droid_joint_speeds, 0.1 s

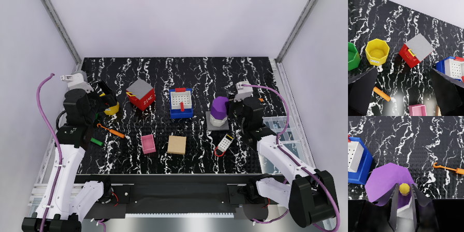R joints 15 63 33 12 3 3, 347 -216 168, 92 21 -33, 22 -98 -1, 15. L joints -3 49 53 -23 -5 -20, 309 291 281, 95 2 -32, 12 -94 31, 86. Camera -176 11 952, 51 1 -86, 0 -100 -1

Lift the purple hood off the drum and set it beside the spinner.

[0.01, -0.01, 0.06, -0.07, 0.00, 0.00, 1.00, 0.00, 0.00, 0.00, 0.00, 0.00, 0.00, 0.00]
